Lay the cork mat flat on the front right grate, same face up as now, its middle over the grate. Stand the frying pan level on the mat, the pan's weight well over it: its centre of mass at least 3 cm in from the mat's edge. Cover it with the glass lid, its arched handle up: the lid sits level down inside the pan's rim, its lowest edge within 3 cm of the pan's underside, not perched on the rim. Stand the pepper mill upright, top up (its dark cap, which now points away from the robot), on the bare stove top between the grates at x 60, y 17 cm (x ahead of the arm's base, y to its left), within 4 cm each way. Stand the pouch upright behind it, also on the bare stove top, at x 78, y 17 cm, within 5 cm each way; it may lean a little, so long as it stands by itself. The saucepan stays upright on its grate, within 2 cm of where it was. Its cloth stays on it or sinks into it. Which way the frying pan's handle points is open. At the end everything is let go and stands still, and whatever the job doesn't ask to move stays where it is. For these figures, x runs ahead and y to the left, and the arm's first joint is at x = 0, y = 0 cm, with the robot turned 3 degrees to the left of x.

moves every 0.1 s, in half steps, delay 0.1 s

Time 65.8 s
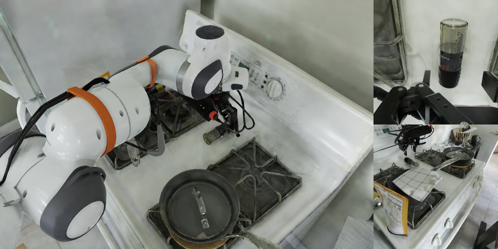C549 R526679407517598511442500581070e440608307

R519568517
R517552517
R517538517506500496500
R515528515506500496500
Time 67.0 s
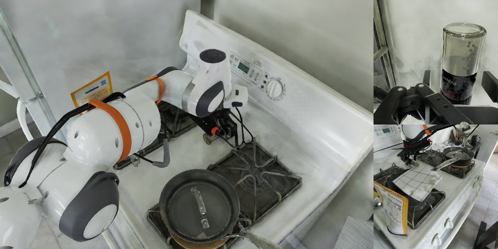C549 R529698409516598511442501581070e443618311

R510506508504500498460
R510504508504500498460
R510502508504500498460
R508500506504500498460
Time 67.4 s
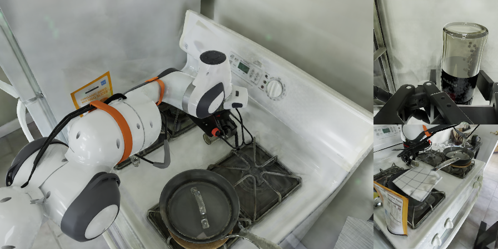C549 R529699409516598511442501581051e443618311

R508500506504500498460
R506500506504500498460
R506500506504500498460
R506500506504500498460
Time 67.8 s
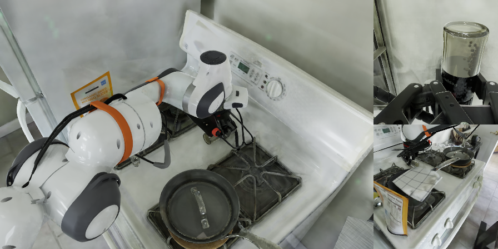C549 R529699409516598511442501581043e443619311

R506500506
R506500506
R506500506
R506500504
R504500502
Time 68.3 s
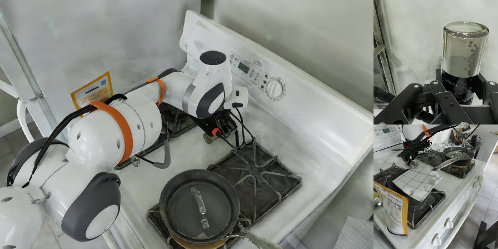C549 R529699410517598511442500581043e443619311

hold
hold
hold
hold
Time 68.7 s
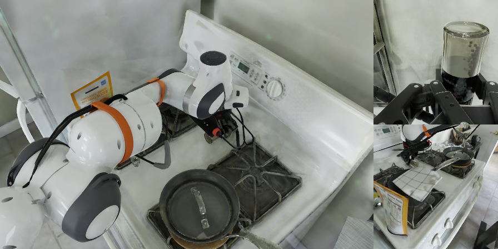C549 R530699410517598512442500582043e444619311

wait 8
R490482496500482500490
R484462491500466500490
R479454483500452500490
R475448475498446500490
R468454466498442500490
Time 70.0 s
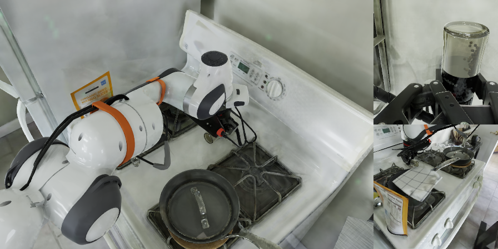C549 R529697410515598516431499573043e444616309

R462464464498442500490
R458476462498440500490
R458482462500440500490
R458484462500440498490
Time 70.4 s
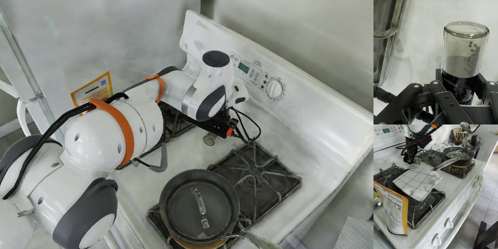C549 R525694407510598518414499551043e444610304

R460484462500442500490
R460484462500442500490
R460482462502442500490
R462482464502442500490
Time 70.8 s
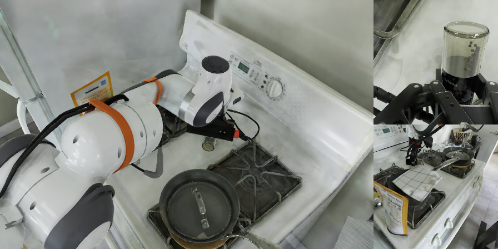C549 R520695403504598520403499524043e444605299

R462484464502442500490
R462484466502442500490
R462484466502442500490
R462482466502442502490
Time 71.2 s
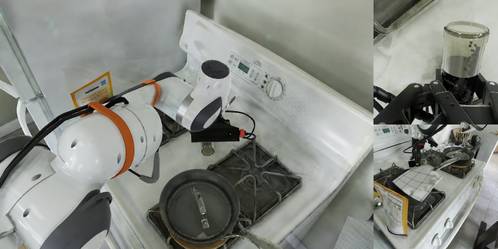C549 R515695400499598520400500496043e445601295

R462482464502442502490
R460482462502442502490
R458484458500442504490
R468482464500458504490
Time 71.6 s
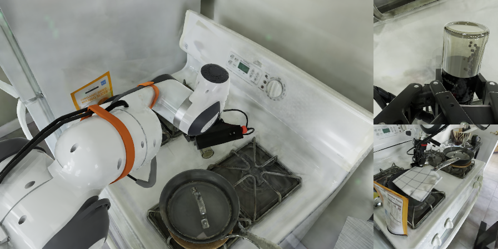C549 R511696398494598520404500471043e445599292

R473486469500460504490
R475490473500456504490
R483496477500460504490
R491498484500468504490
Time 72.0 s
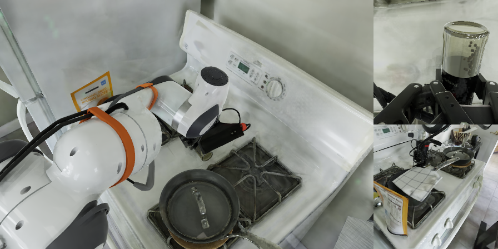C549 R507697394489598518414500449043e445598290

R499500488500474502490
R500502492500478502490
R504506496500484504490
R508508498500490504490
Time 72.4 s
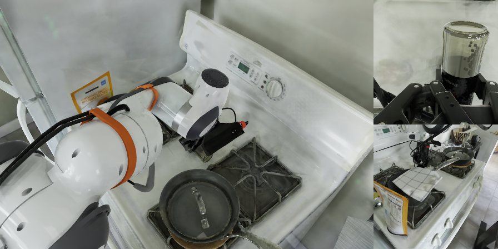C549 R506698393488598517420500440043e446598290

R510502498500494504532
R512500499500494502532
R512500499500494502532
R512498499500494502523
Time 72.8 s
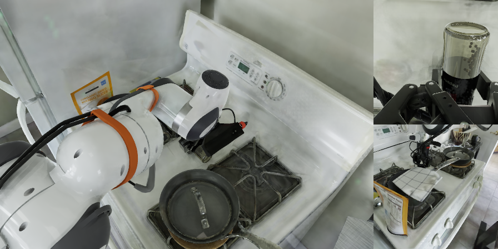C549 R505699393487598517421500438056e446598290

R512498499500496502513
R512496499
R512496499
R512496499
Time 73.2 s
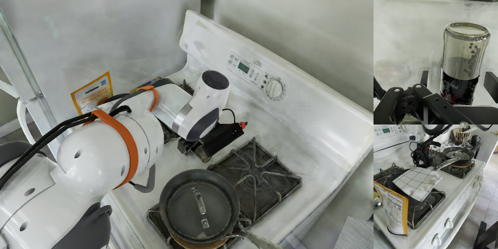C549 R505700393487598517421500438075e446599290

R512496499
R510496498
R506498500
hold
hold
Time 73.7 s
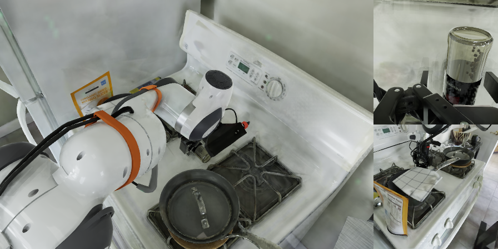C549 R507699393486598517422500437075e447599290

hold
hold
hold
hold
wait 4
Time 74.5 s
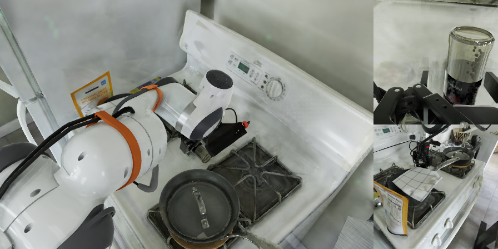C549 R507699393486598516422499437075e447600290

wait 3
R500498500488500491500
R498498502475500481500
R498496504465500470500
R498496508460502464500
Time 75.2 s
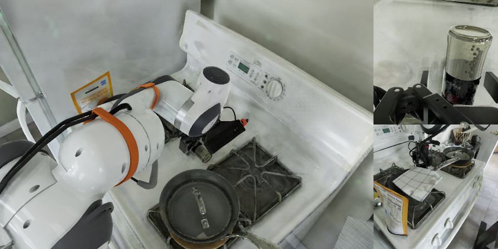C549 R506699393489599510424498435075e445600292

R500494508460504462500
R506496506460506462500
R510498504460506462500
R514500505460506460500
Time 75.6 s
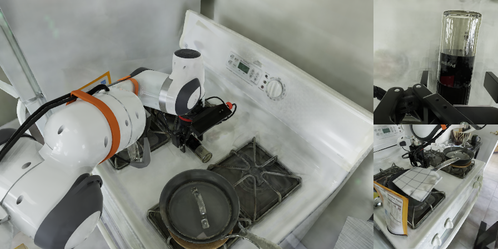C549 R503697394506599489424497435075e439602301

R516500507462506460500
R516500511462506460500
R516498511462504460500
R515498513464504458500
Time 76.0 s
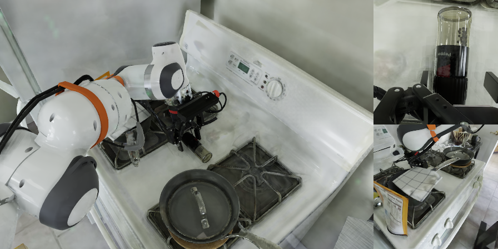C549 R502697394522592469424496435075e434607311

R515498515464504458500
R515498515466504460500
R517500515473504467500
R519502513483504473500
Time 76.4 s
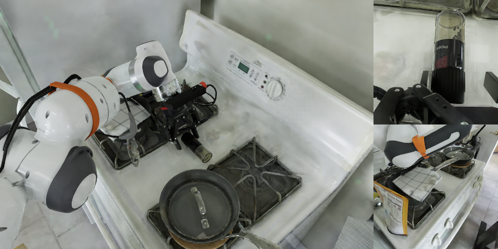C549 R501696394537579451424496435075e429617320

R524500509493504482500
R526498505499506486500
R524494503500504490500
R520494501500504490500
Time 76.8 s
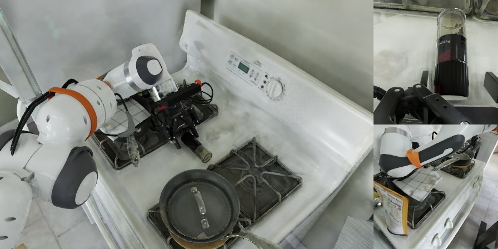C549 R502696395541574447424496436075e426624325

R516496503500502492500
R514498503500502492500
R514500503500502492500
R514500501500502492500
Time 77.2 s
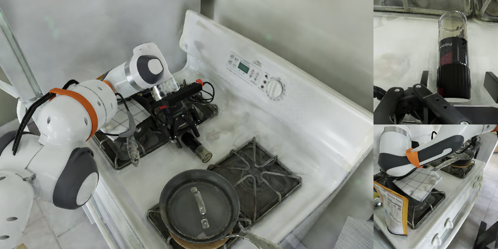C549 R502696395541574447423497436075e427625325

R514500501500500492500
R512500501500500492500
R512498501500500492500
R512498501500500492500
R512498501500500492500
R514498501500500492500
R514498501500500492500
R510500500500502494500
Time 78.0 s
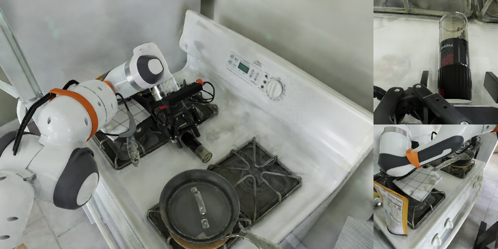C549 R503695395542573446423497436075e427626325

R508502502500502494500
R508502502500502494500
R508502502500502494500
R508500500500502494500
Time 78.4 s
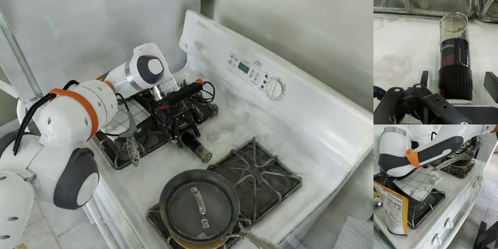C549 R503696396542573446423498436075e427626325

R508500500500502494500
R508500500500502494500
R508500500500502494500
R508500500500502494500
R508500500500502494500
R506500500
R504500500
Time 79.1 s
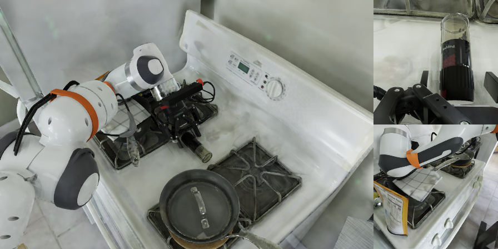C549 R503696396543573446423499437075e427626325

hold
hold
hold
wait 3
R500500500500500500460
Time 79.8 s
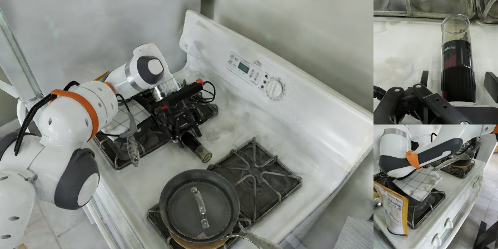C549 R504695396543572446422500437075e427627325

R500500500500500500460
R500500500500500500460
R500500500500500500460
R500500500500500500460
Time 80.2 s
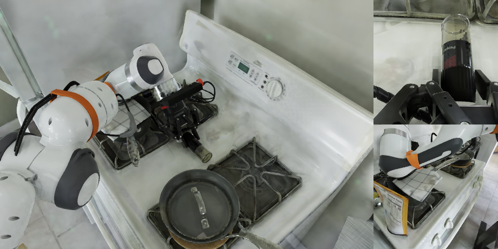C549 R504695396543572446422500437050e427627325

R500500500500500500460
R500500500500500500460
R500500500500500500460
hold
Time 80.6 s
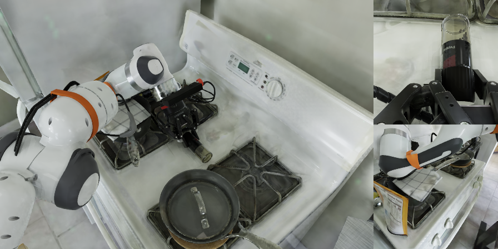C549 R504695396543572446422500437044e427626325

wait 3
R496480498509496512490
R492460496521494523490
R486444493530492533490
R483432487536490542490
R475430475536488546490
R467436468536486546490
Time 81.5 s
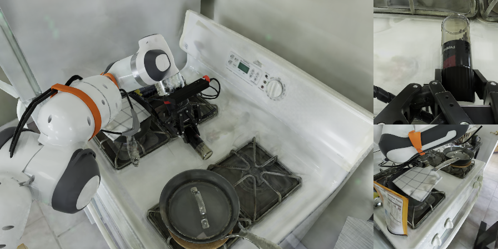C549 R504690397534583457423499436044e430617319

R460450462536484544490
R456460460536484544490
R452468458536484542490
R452468456536484540490
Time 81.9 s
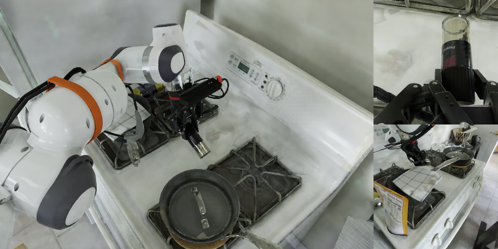C549 R503684395519594472426495433044e434605309

R454470458538486540490
R456470462538486538490
R460474464538486538490
R462476466538486536490
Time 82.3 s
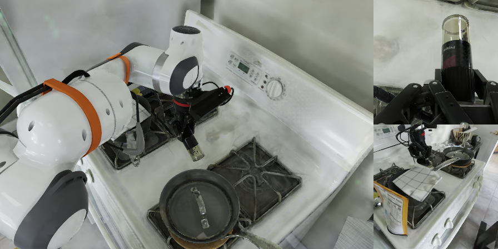C549 R499681391499599489430491429044e436595297

R461480468538488536490
R463482470540488536490
R463484472540490536490
R465484474540490534490
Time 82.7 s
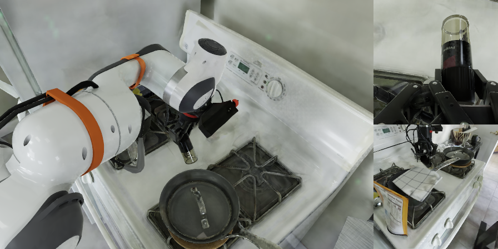C549 R494679387476597507437490423044e439591288

R467486476540490534490
R469488479541492532490
R469488479540492534490
R469488479540492534490
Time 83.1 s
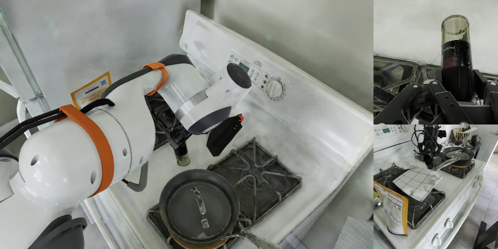C549 R491679384459589521441492420044e441590282

R469490481540492534490
R471490483538492534490
R476492491529494525490
R482496497519496515490
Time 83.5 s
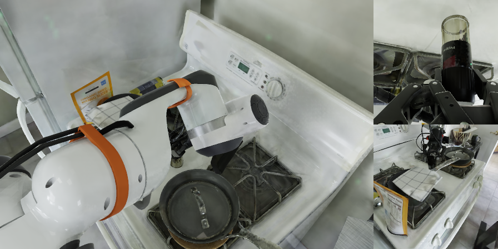C549 R489679381444576533444496417044e445591277

R484500503514498507490
R484498505512498505490
R486500505510498502490
R488502501508500502490
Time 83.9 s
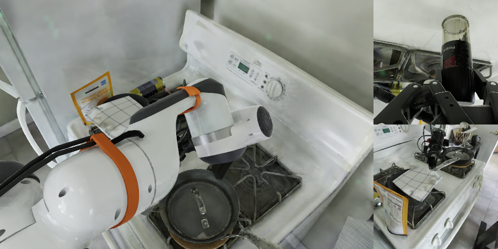C549 R488680380439571536446497416044e447592275

R490502502508500502490
R490502502508500502490
R490502502508500502490
R490502502508500502490
R490502502508500502490
R494502500506500500490
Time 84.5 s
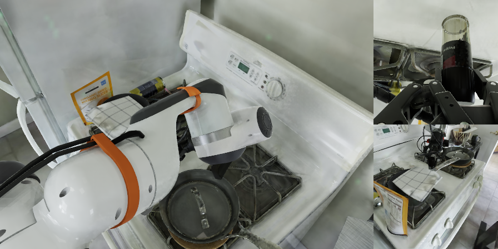C549 R487680381439570537446497416044e447593275

R496502498
hold
hold
hold
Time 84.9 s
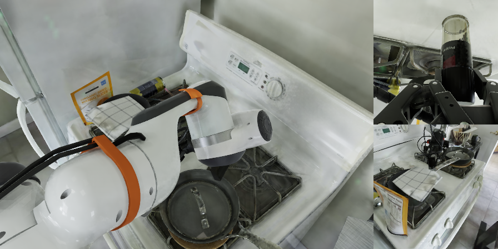C549 R486680381438569538447498415044e447592275

hold
hold
hold
hold
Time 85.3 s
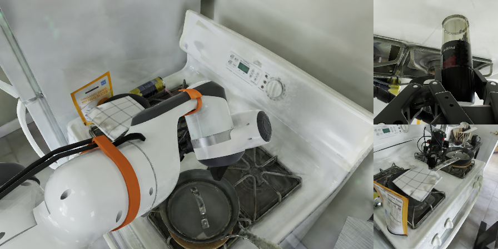C549 R486680381438568538447499415044e447592275

hold
hold
hold
hold
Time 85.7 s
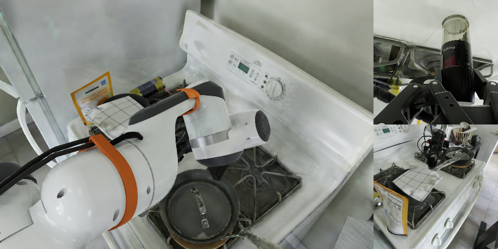C549 R486680381439569538446499416044e447592275

hold
R502502498500500500530
R502502498500500500530
R502502498500500500530
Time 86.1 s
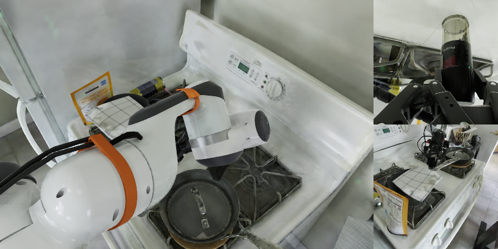C549 R486680381439569539446499416049e447592274

R502498498500500500521
R504494500500500500512
R504492502
R504492502
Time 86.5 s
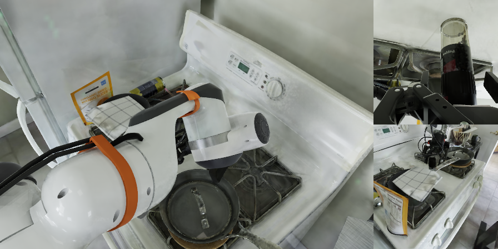C549 R486681380439569539446499416074e447592274

R502492502
R502492502
R502492502
R502492502
R502492502
R502492502
R502492502
R502494502
R500496502
hold
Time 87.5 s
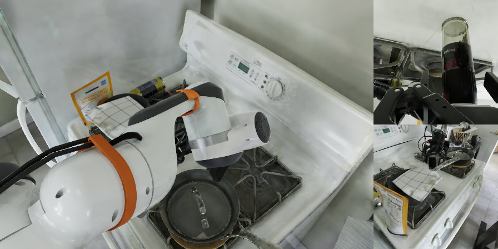C549 R486681380440570539446500416074e446591274

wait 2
R508454492498504502500
R519410485496510502500
R515388487492518500500
R506384490486526497500
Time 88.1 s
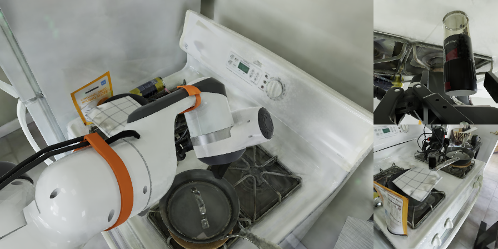C549 R488675380440569540444500417074e445590274

R478404505478534495500
R453426520474540493500
R435448531470546493500
R428466537468550489500
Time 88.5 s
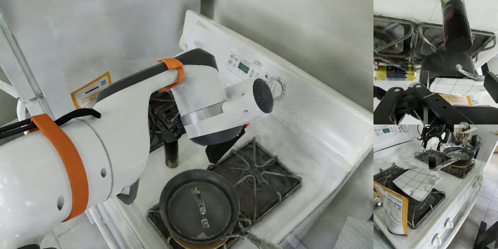C549 R487658382448574542433495426074e436583273

R428474537469552487500
R432476535469552487500
R437476531469552485500
R441480529467552484500
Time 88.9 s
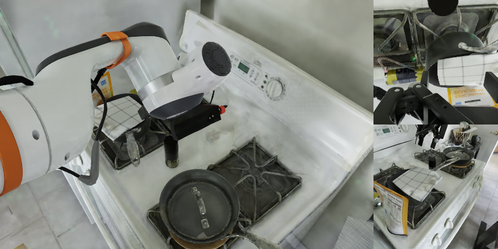C549 R475651390460582542418488445074e422577274

R443482529467552482500
R442484531467552482500
R442488533469552483500
R440488535469552483500
